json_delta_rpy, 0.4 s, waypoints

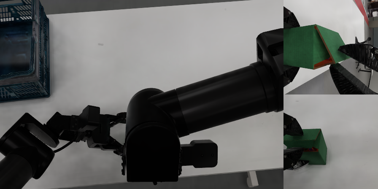R 361 -21 149, 48 -5 -87, -87 9 -49, 25. L 384 -12 44, -8 -92 -39, -100 9 0, 65. Camera 146 19 905, 39 -4 -92, -11 -99 0

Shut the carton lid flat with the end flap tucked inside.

{"right": {"position": {"x": -2.3, "y": -1.1, "z": -4.1}, "rotation": {"roll": -0.2, "pitch": -0.7, "yaw": -0.1}}, "left": {"grip": 0.49}}
